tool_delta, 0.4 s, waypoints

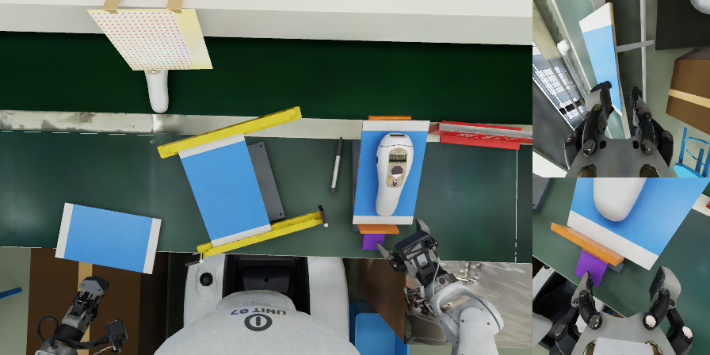R 307 920 -108, -39 63 67, 87 0 50, 104. L -420 930 -241, 24 65 72, -16 76 -63, 30. Camera 962, -1 100 3, 100 1 0

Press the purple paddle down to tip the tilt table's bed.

R494501505501498501501 L500501500500499500499
